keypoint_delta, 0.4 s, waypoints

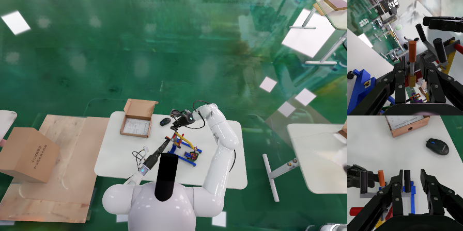R 12 1223 664, -47 85 22, 46 2 89, 31. L -29 1307 573, 61 -14 78, 28 -88 -38, 25. Camera 1495, 1 85 52, 100 -1 0

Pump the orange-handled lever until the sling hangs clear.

R486525502499500495502500504 L497498503501496499498504502
